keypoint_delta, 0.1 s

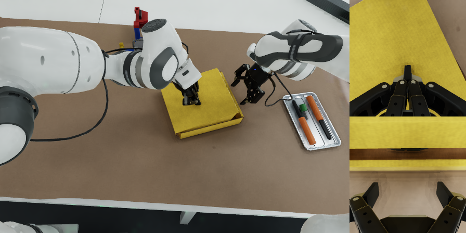R 276 815 555, -41 91 -12, -29 0 96, 87. L 108 756 480, 42 90 -10, -23 0 -97, 0. Camera 837, 3 87 49, 100 -4 0

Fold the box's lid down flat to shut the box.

R500500500502500496499500504 L515516507497502500497502500
